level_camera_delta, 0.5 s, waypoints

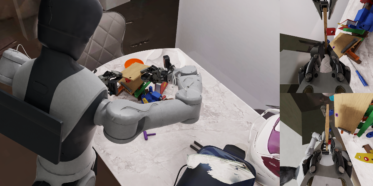R 13 1172 1260, -88 25 41, 17 96 -22, 23. L -99 1192 1267, 83 2 55, 14 96 -24, 7. Camera 1398, 0 72 69, 100 0 0

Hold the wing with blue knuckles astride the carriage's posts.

R483504510500500500501 L500500500500500500493
